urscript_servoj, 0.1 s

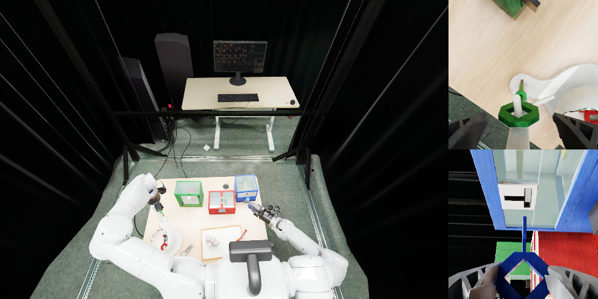R joints -80 -46 37 -75 121 16 40, 423 -94 120, 64 77 0, 0 0 -100, 40. L joints 134 33 -102 -83 -52 32 -52, 399 458 226, 0 2 -100, -80 -60 -1, 55. Camera -57 72 1274, 64 -1 -77, -3 -100 -1
servoj([-1.3906, -0.8103, 0.6512, -1.3025, 2.1071, 0.2816, 0.7032]) # right
rq_move(126) # right
servoj([2.3331, 0.5843, -1.7786, -1.4420, -0.9163, 0.5553, -0.9082]) # left
rq_move(77) # left

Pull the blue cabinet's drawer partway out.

rq_move(255) # right
servoj([2.2101, 0.5308, -1.7602, -1.5834, -0.9103, 0.6046, -0.8644]) # left
